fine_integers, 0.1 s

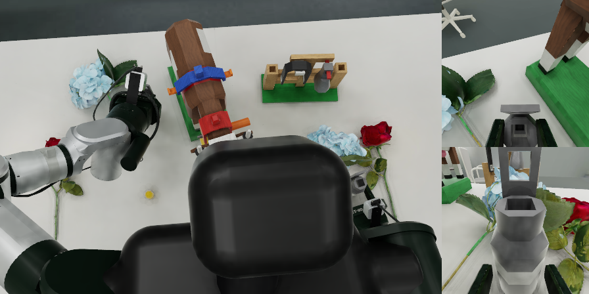R 168 -327 35, 94 21 -26, 22 -98 -1, 56. L 436 188 129, 68 -21 -70, -29 -96 0, 31. Camera 60 26 1192, 22 -2 -98, -8 -100 0
16800,-32726,3545,-23777,-2600,-18155,5614,43582,18809,12917,27668,-4129,11532,3090

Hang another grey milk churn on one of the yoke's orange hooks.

14567,-33451,3969,-23826,-2574,-16784,5686,42058,17624,17220,26246,-6471,11270,0
